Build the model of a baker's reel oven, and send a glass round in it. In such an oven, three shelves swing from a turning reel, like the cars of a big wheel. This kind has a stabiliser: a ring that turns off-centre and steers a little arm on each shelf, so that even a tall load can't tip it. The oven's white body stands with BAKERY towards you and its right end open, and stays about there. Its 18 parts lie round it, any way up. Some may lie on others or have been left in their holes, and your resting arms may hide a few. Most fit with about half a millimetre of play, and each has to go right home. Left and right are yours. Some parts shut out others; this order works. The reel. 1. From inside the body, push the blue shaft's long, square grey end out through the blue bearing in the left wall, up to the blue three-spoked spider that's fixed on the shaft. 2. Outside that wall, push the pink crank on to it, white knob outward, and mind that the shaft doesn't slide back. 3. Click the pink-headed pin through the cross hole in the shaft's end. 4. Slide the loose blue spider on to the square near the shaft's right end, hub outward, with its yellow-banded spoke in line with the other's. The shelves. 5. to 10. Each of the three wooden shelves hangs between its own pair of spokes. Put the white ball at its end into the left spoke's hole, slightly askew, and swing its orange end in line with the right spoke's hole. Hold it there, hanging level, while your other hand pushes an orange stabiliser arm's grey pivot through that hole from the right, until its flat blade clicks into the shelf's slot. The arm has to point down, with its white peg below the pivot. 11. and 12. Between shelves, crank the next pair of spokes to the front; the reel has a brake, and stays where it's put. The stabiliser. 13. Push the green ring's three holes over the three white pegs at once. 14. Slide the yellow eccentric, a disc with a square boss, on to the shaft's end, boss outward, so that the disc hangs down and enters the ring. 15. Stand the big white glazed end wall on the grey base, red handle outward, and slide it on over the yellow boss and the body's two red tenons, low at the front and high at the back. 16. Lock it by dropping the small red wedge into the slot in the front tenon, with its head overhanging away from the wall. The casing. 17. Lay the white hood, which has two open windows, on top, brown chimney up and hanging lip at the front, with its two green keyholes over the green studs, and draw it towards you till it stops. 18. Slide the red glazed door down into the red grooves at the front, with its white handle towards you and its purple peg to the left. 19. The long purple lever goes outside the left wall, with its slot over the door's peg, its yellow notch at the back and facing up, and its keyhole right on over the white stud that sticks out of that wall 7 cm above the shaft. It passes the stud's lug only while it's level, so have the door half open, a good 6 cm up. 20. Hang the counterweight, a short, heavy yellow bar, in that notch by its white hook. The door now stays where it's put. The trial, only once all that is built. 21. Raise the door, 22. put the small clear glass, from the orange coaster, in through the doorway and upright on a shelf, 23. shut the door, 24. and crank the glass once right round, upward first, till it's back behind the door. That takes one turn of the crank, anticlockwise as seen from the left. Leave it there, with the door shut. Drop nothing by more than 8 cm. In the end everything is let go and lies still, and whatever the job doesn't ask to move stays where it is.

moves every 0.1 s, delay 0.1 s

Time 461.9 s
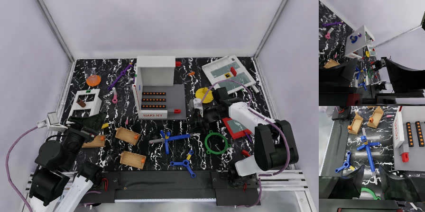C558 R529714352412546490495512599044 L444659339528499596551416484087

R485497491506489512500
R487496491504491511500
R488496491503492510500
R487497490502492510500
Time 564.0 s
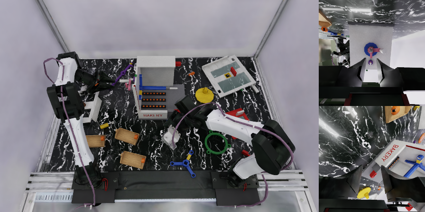C558 R511719356445583507431450553055 L440702405575566500498502600032

R526502440478490488500
R527502440477490487500
R528500441477491487500
R527496443478491488500
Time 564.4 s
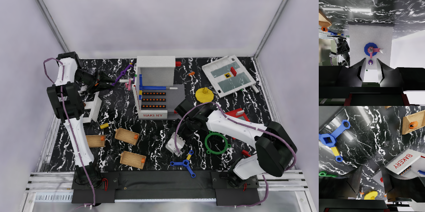C558 R517721344455589489423468555055 L440702405575566500498502600032

R521494455483493492500
R521492458484494492500
R519490461485494493500
R519489462485494493500
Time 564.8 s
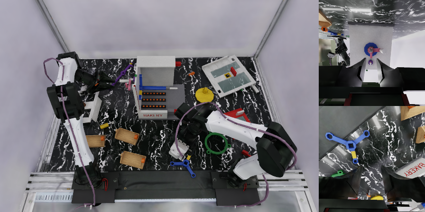C558 R522722335465591477418482554055 L440702405575566500498502600032

R516489467487495495500
R515489469487496496500
R514489471488496496500
R513488472489496497500
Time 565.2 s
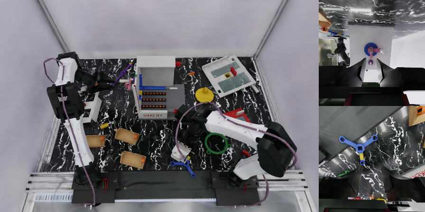C558 R525721330470591470416490553055 L440702405575566500498503600032

R512488473489496497500
R512488473490496497500
R512488474490497497500
R512487474490497497500
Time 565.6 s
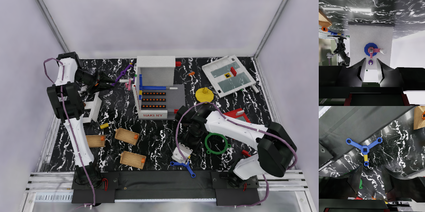C558 R526721327473590466415494552055 L440702405575566500498503600032

R510488477490497498500
R509488480491498499500
R507489482492498499500
R507489483493498499500
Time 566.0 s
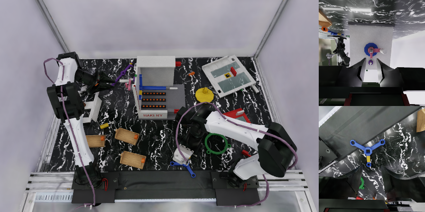C558 R527720325475590463414497551055 L440702405575566500498503600032

R507489483493498500500
R507490483493498500500
R507491485494498499500
R507493488495499499500
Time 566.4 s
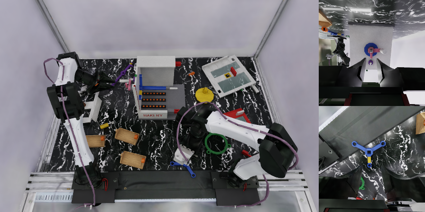C558 R528719323475589461414497550055 L440702405575566500498503600032

R506496491496500498500
R505499494497500498500
R503501497
R502501500
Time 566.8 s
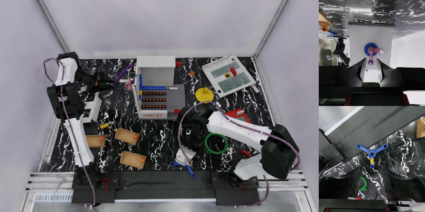C558 R529717321476587458413500550055 L440702405575566500498502600032

hold
R500501501
R499502502
R499501502
R499501502
R499501501
R499501501
R499501502
R500501501
R493515502502501502500
R487525502503502503500
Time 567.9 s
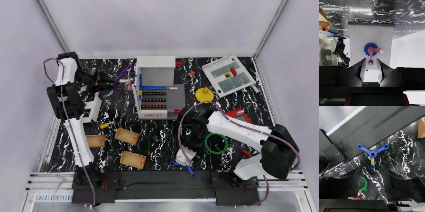C558 R529717320476587457413500550055 L440702405575566500498502600032

R486531501503502503500
R492534496
R496530495500502500500
R499526494
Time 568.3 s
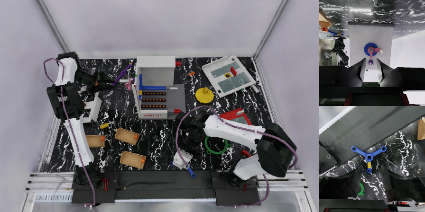C558 R526724320474587459413497549055 L440702405575566500498502600032

R500523494499501499500
R502520494
R502515495
R504514494498501498500
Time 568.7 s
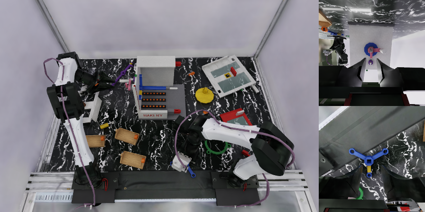C558 R525729319474588459413497549055 L440702405575566500498502600032

R505514493498501497500
R507516491497501496500
R508517490497501496500
R508514491497501497500
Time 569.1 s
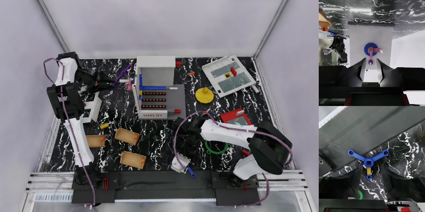C558 R525731318475588459413498549055 L440702405575566500498502600032

R507511493498501498500
R506509494
R506508495
R506507494498501498500
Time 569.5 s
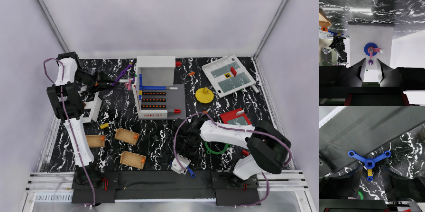C558 R525732318475588459413498549055 L440702405575566500498502600032

R506507494498501498500
R506506495498501498500
R503504497
R501502498
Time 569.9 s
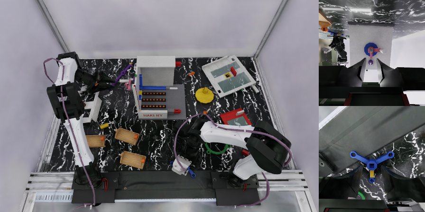C558 R527734317476587458413500550055 L440702405575566500498502600032

hold
hold
R500499499500500500460
R500499500500500500460
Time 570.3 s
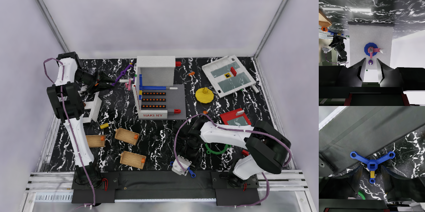C558 R527734317476587458413501550050 L440702405575566500498502600032

R500499500500500500460
R500499500500500500470
R500500500500500500470
R499499501500500500470
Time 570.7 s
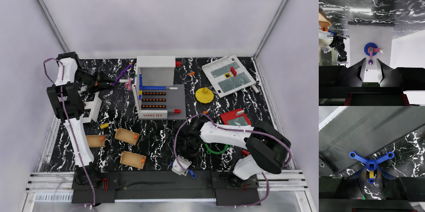C558 R527734317476587458413501550031 L440702405575566500498502600032

R499499501
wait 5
R504495498499500498490
R508490495497500496490
R508485495497500496490
R507481496498500497490
R501479499499501500490
R497477501500503502490
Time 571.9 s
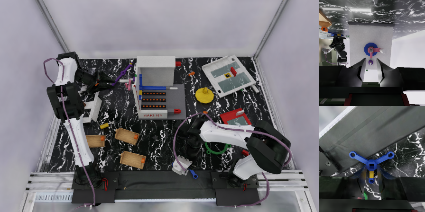C558 R528732315479587455414505550030 L440702405575566500498502600032

R492480505500507504490
R490484508500511504490
R491488509498514504490
R492490511498515504490
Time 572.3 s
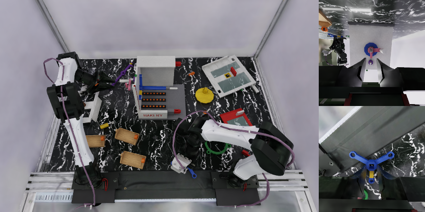C558 R527729315476586455416505554031 L440702405575566500498502600032

R491490513499515505490
R491491513499515505490
R491491512499515505490
R491491512498516505490
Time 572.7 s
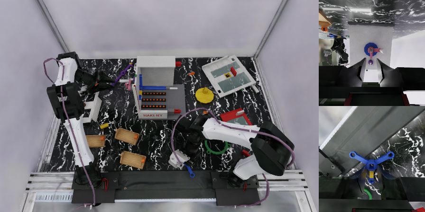C558 R526728317470585456424507564031 L440702405575566500498502600032

R491491513497518505490
R491491513495520505490
R491491515494523506490
R491490515493525506490
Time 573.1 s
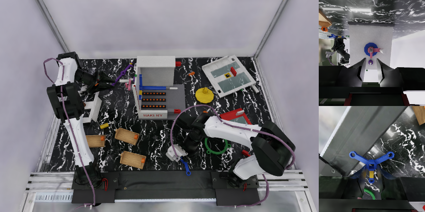C558 R524727320462582458435508575031 L440702405575566500498502600032

R492490516492526507490
R493490516490527507490
R494491517489527507490
R494490518489527507490
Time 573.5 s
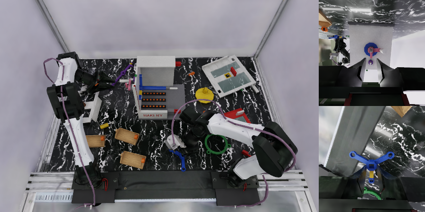C558 R522725325449578463455513588031 L440702405575566500498502600032

R495489518489526508490
R495488518489526508490
R496486519489526509490
R496485520489525509490
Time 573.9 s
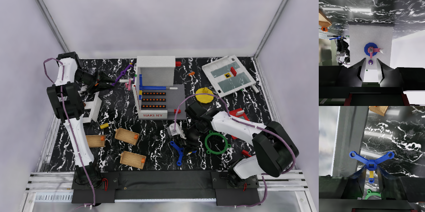C558 R522724330438572468479523595031 L440702405575566500498502600032

R496484522489525510490
R496484523489525510490
R497484523489525510490
R498482524489524511490
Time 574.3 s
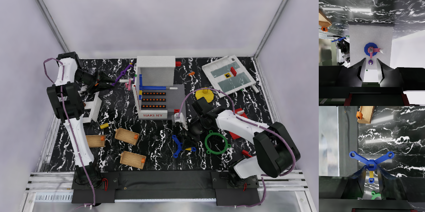C558 R522721335427565477501535594031 L440702405575566500498502600032

R498481526489524512490
R499480528489523512490
R500479529489523513490
R500479530489523513490
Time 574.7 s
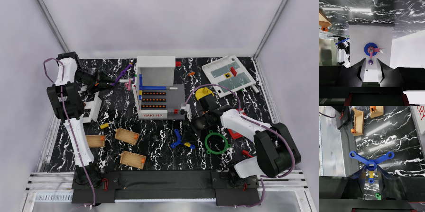C558 R522718342419557488520548586031 L440702405575566500498502600032

R501479532489523513490
R502479533489522513490
R503478536489522514490
R504479538489521515490
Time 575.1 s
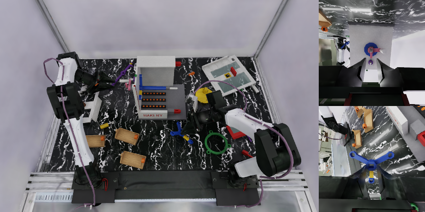C558 R523713351412548501534561572031 L440702405575566500498502600032

R505481540488521515490
R506481542488521515490
R506480544489521515490
R507478546489520516490
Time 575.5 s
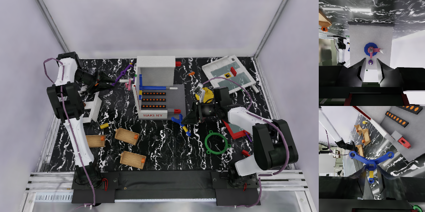C558 R524710362409539513540575553031 L440702405575566500498502600032

R508477549490520517490
R508476552491520518490
R506477541497515514490
R505475544498514514490
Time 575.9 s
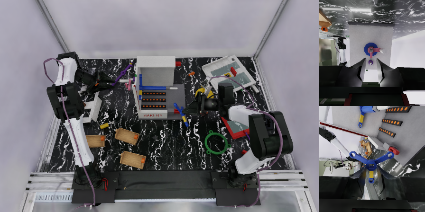C558 R526708373408530526538587531031 L440702405575566500498502600032

R505473548499515515490
R505477542501513512490
R507478545501513513490
R507477548501514514490
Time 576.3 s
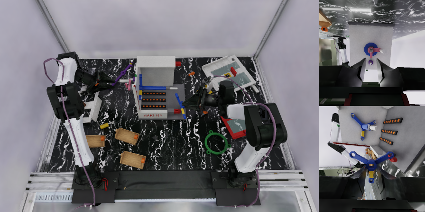C558 R526707382408523532530594517031 L440702405575566500498502600032

R507480554499515516490
R508484555497516517490
R509484550497516518490
R510482546499515518490
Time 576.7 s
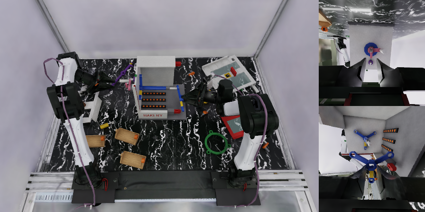C558 R526708392409516538518598502031 L440702405575566500498502600032

R510478536503513514490
R510479532505512512490
R509480529505511511490
R509483529505510510490
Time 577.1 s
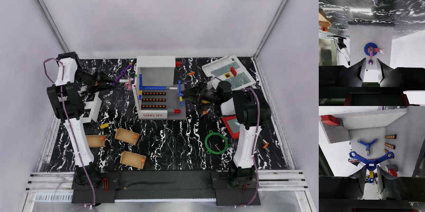C558 R526709399410508543505599492031 L440702405575566500498502600032

R509485525506510507490
R507484519507509504490
R504483516509508502490
R502485515510507500490
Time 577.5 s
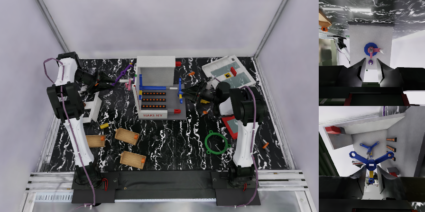C558 R526710401411505545499599487031 L440702405575566500498502600032

R499487514510507499490
R498489515510507499490
R498489514510506499490
R499488513510506499490
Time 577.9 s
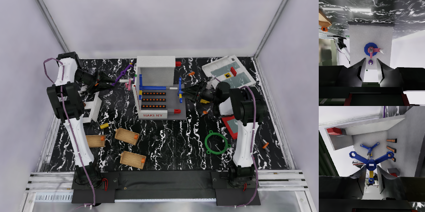C558 R526710402411505546499599487031 L440702405575566500498502600032

R501488513510506499490
R502488514509506499490
R502488513509506499490
R502488513509506499490
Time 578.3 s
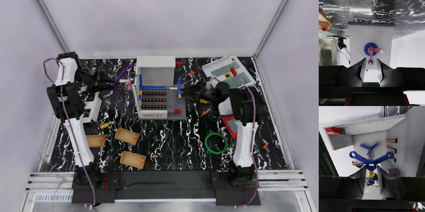C558 R525710402411505546499599488031 L440702405575566500498502600032

R502489512508505499490
R502491508507504500490
R501492504506502500490
R500494501504501500490
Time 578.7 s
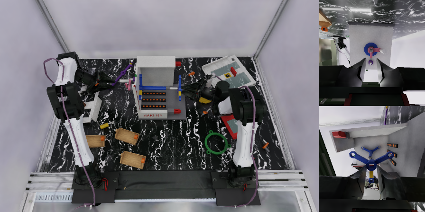C558 R526709405414503550500600493031 L440702405575566500498502600032

R500497499
hold
hold
hold
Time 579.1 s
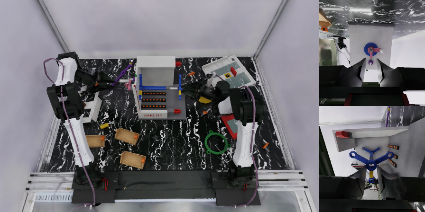C558 R526708406414502551500600496031 L440702405575566500498502600032

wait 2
R495498500501501500490
R491496500503502500490
R486497500502501500490
R484498500
R487500501
R493500503
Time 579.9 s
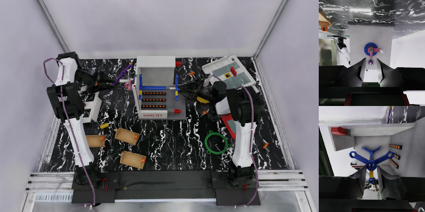C558 R521708405414501550500600497031 L440702405575566500498502600032

R494499504
R495499504
R493499503500501500490
R491499502
